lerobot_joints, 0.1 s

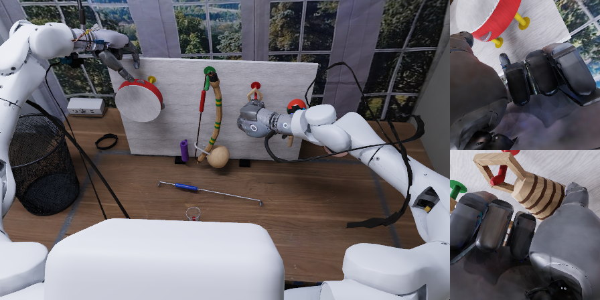R joints 0 -59 -59 -104 -117 24 -18, 689 -131 272, 96 -6 -27, -6 -100 0, 55, tips -51 -137 228, -49 -207 229, -17 -149 123, 4 -150 118, 19 -160 112. L joints -5 51 32 -79 19 -13 -52, 704 227 411, 10 -17 -98, 99 -5 11, 45, tips -72 133 225, -72 188 225, -34 144 125, -13 145 122, 3 153 114. Camera -144 -37 954, 71 0 -71, 0 -100 0
{"right_j1.pos": -0.5, "right_j2.pos": -59.5, "right_j3.pos": -59.4, "right_j4.pos": -103.8, "right_j5.pos": -117.0, "right_j6.pos": 23.5, "right_j7.pos": -18.2, "right_grip.pos": 58, "right_thumb_x.pos": -51.1, "right_thumb_y.pos": -136.8, "right_thumb_z.pos": 228.3, "right_index_x.pos": -48.7, "right_index_y.pos": -206.6, "right_index_z.pos": 228.6, "right_middle_x.pos": -16.7, "right_middle_y.pos": -148.7, "right_middle_z.pos": 122.8, "right_ring_x.pos": 3.8, "right_ring_y.pos": -149.8, "right_ring_z.pos": 117.8, "right_little_x.pos": 18.8, "right_little_y.pos": -159.9, "right_little_z.pos": 111.7, "left_j1.pos": -5.2, "left_j2.pos": 50.7, "left_j3.pos": 32.3, "left_j4.pos": -79.5, "left_j5.pos": 18.5, "left_j6.pos": -13.5, "left_j7.pos": -51.5, "left_grip.pos": 48, "left_thumb_x.pos": -72.2, "left_thumb_y.pos": 132.5, "left_thumb_z.pos": 225.4, "left_index_x.pos": -72.4, "left_index_y.pos": 188.3, "left_index_z.pos": 225.4, "left_middle_x.pos": -34.5, "left_middle_y.pos": 144.2, "left_middle_z.pos": 124.5, "left_ring_x.pos": -12.6, "left_ring_y.pos": 144.6, "left_ring_z.pos": 121.8, "left_little_x.pos": 3.3, "left_little_y.pos": 152.5, "left_little_z.pos": 113.5}

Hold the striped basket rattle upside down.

{"right_j1.pos": -2.9, "right_j2.pos": -64.7, "right_j3.pos": -58.2, "right_j4.pos": -112.0, "right_j5.pos": -114.0, "right_j6.pos": 23.4, "right_j7.pos": -14.4, "right_grip.pos": 12, "right_thumb_x.pos": -51.2, "right_thumb_y.pos": -136.8, "right_thumb_z.pos": 228.3, "right_index_x.pos": -48.5, "right_index_y.pos": -205.9, "right_index_z.pos": 228.6, "right_middle_x.pos": -16.7, "right_middle_y.pos": -148.7, "right_middle_z.pos": 122.8, "right_ring_x.pos": 3.8, "right_ring_y.pos": -149.8, "right_ring_z.pos": 117.8, "right_little_x.pos": 18.8, "right_little_y.pos": -159.9, "right_little_z.pos": 111.7, "left_j1.pos": -5.2, "left_j2.pos": 50.7, "left_j3.pos": 32.3, "left_j4.pos": -79.5, "left_j5.pos": 18.5, "left_j6.pos": -13.5, "left_j7.pos": -51.5, "left_grip.pos": 51, "left_thumb_x.pos": -72.1, "left_thumb_y.pos": 132.7, "left_thumb_z.pos": 225.3, "left_index_x.pos": -72.0, "left_index_y.pos": 187.4, "left_index_z.pos": 225.3, "left_middle_x.pos": -34.5, "left_middle_y.pos": 144.2, "left_middle_z.pos": 124.5, "left_ring_x.pos": -12.6, "left_ring_y.pos": 144.6, "left_ring_z.pos": 121.8, "left_little_x.pos": 3.3, "left_little_y.pos": 152.6, "left_little_z.pos": 113.5}
